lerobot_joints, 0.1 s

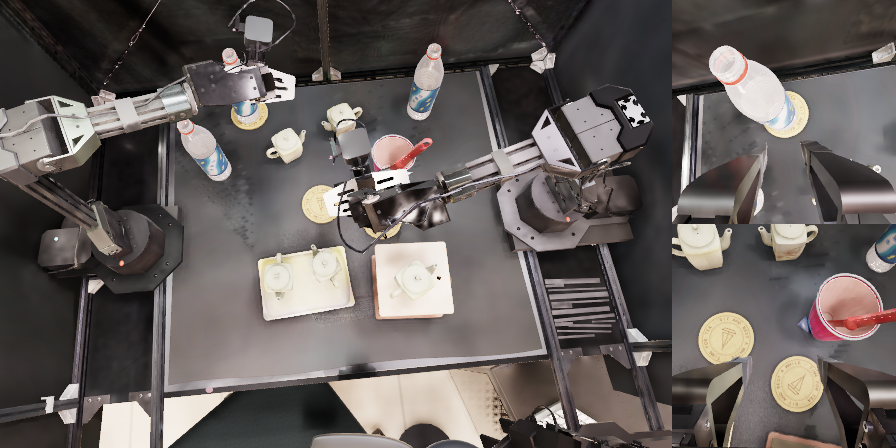R joints 12 17 -5 -35 88 95, 35 -43 194, 57 -1 -82, 17 -98 13, 52. L joints 22 4 11 38 74 -72, 271 162 209, 56 18 -81, -6 -97 -25, 25. Camera -273 28 933, 30 -2 -95, -10 -100 -1
{"right_j1.pos": 12.1, "right_j2.pos": 17.2, "right_j3.pos": -4.9, "right_j4.pos": -35.1, "right_j5.pos": 87.8, "right_j6.pos": 94.7, "right_grip.pos": 98, "left_j1.pos": 21.7, "left_j2.pos": 4.3, "left_j3.pos": 10.6, "left_j4.pos": 38.3, "left_j5.pos": 74.1, "left_j6.pos": -72.4, "left_grip.pos": 47}

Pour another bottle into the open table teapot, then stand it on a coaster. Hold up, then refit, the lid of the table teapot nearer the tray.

{"right_j1.pos": 7.1, "right_j2.pos": 9.9, "right_j3.pos": 4.8, "right_j4.pos": -43.4, "right_j5.pos": 89.5, "right_j6.pos": 100.7, "right_grip.pos": 100, "left_j1.pos": 25.4, "left_j2.pos": 7.8, "left_j3.pos": 5.9, "left_j4.pos": 21.3, "left_j5.pos": 72.9, "left_j6.pos": -54.3, "left_grip.pos": 46}
